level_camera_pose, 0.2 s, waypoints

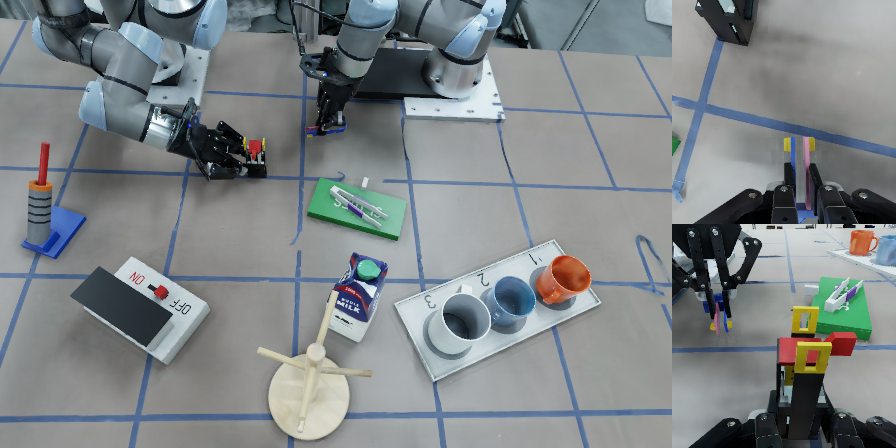R -116 744 579, 87 50 1, 1 0 -100, 35. L 26 731 680, -24 97 -4, -25 -3 97, 15. Camera 772, 7 86 51, 100 -8 0
R471686395587550501501500400035 L507683420476597496475497597015

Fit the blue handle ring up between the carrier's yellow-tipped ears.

R471686395587550501501500400000 L502681416480597511466483593000
